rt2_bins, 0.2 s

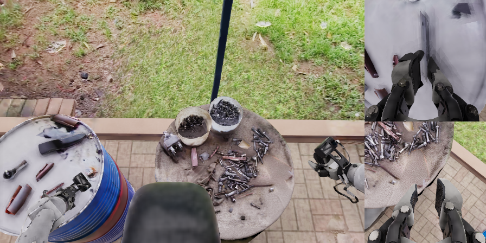R 399 -492 192, 54 45 -71, 64 -77 0, 27. L 302 436 15, 48 9 -88, -67 -61 -42, 5. Camera 64 -34 1136, 46 2 -89, 2 -100 -1

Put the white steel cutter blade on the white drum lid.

0 128 128 128 128 128 128 197 128 128 135 128 128 128 215
